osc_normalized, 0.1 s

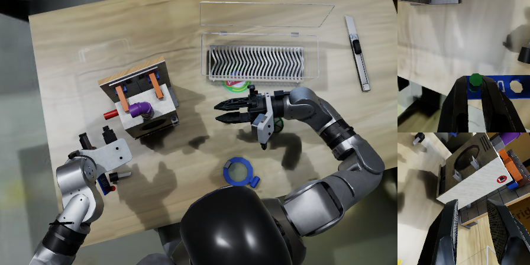R 239 -105 120, 39 91 -14, 62 -14 77, 25. L 286 171 99, 35 -10 -93, -93 8 -36, 10. Camera 100 19 931, 15 -8 -99, -46 -89 0

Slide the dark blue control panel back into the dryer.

[-0.005, -0.006, -0.005, 0.024, 0.054, -0.008, 0.41, -0.022, -0.002, -0.008, 0.073, -0.001, -0.086, 1.00]
